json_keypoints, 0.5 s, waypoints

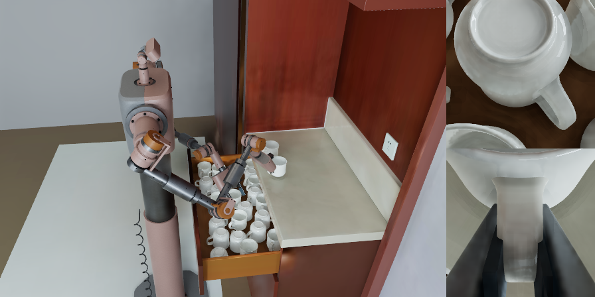R 551 -84 276, 49 28 -83, 50 -87 0, 9. L 398 -66 104, 41 -49 -76, -77 -64 0, 78. Camera 111 -1554 1440, 12 82 -56, 99 -14 0
{"right": {"points": [492.0, -117.7, 375.5, 543.5, -71.4, 276.4, 557.9, -96.5, 276.4]}, "left": {"points": [348.5, -6.8, 195.8, 360.5, -97.3, 103.8, 435.9, -34.6, 104.2]}}

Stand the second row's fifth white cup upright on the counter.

{"right": {"points": [492.0, -117.6, 375.5, 545.7, -75.2, 276.4, 555.6, -92.6, 276.4]}, "left": {"points": [373.0, -30.7, 151.5, 385.6, -121.6, 59.9, 460.7, -58.6, 60.2]}}
